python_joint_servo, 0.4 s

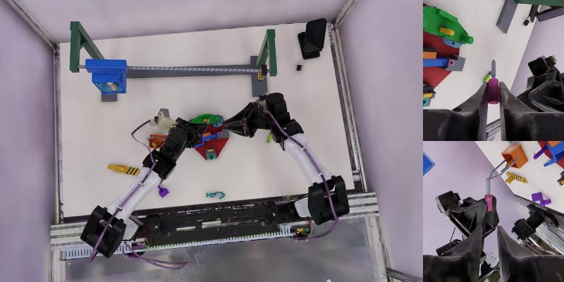R joints 14 88 57 -14 -45 84, 319 -71 193, 29 82 -49, -62 -23 -75, 20. L joints -39 84 51 0 -5 -81, 323 14 172, 70 -47 -55, 34 -46 82, 11. Camera 40 21 1391, 19 -3 -98, -10 -99 1
right.servo_j([0.245, 1.540, 0.988, -0.241, -0.794, 1.466])
right.gripper.move(0.020)
left.servo_j([-0.682, 1.457, 0.897, -0.008, -0.085, -1.419])
left.gripper.move(0.011)

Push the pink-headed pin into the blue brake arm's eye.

right.servo_j([0.240, 1.533, 0.990, -0.254, -0.789, 1.450])
left.servo_j([-0.693, 1.606, 1.164, -0.373, -0.062, -1.560])
left.gripper.move(0.000)
